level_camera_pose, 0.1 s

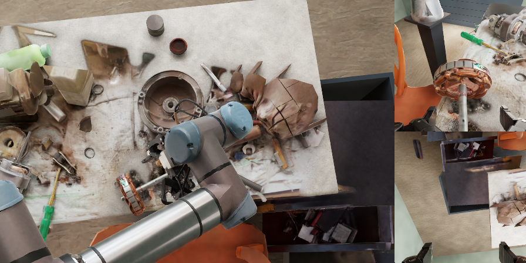R 496 843 74, 3 88 48, -100 0 6, 88. L -107 1198 127, -61 72 -32, -46 0 89, 87. Camera 1276, 0 98 20, 100 0 0
R624711269503588548400500506088 L473799282439572468454500589087

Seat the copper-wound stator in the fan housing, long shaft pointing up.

L472801281439573469455501589048
